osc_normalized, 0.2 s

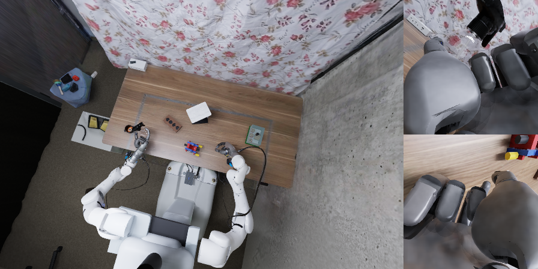R 476 -145 100, -22 74 -63, -69 34 64, 10, tips -23 -160 231, -22 -177 230, 0 -139 141, 17 -145 132, 34 -150 121. L 464 410 105, 81 50 29, 47 -86 18, 59, tips -48 135 236, -48 208 235, -8 139 139, 10 147 132, 30 150 125. Camera 310 -83 1305, 19 5 -98, 25 -97 0

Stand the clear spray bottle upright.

[0.000, 0.000, 0.000, 0.000, 0.000, 0.000, 0.79, 0.000, 0.000, 0.000, 0.000, 0.000, 0.000, 0.000, 0.000, 0.000, 0.000, 0.000, 0.000, 0.000, 0.000, 0.000, 0.002, -0.004, -0.031, 0.000, 0.000, 0.000, 0.68, 0.000, 0.000, 0.000, 0.000, 0.000, 0.000, 0.000, 0.000, 0.000, 0.000, 0.000, 0.000, 0.000, 0.000, 0.000]
